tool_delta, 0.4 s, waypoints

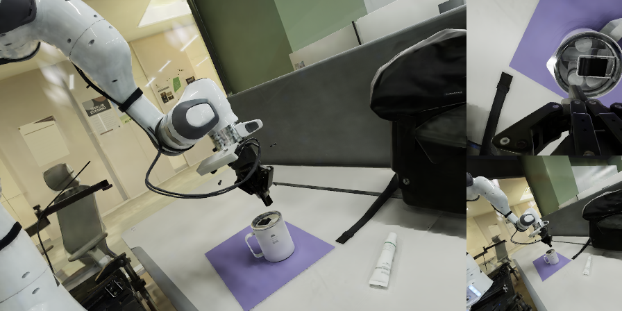R -31 299 692, 14 98 -11, -78 18 61, 0. Camera 447, -9 22 97, 92 39 0

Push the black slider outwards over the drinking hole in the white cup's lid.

R523510525499501503501
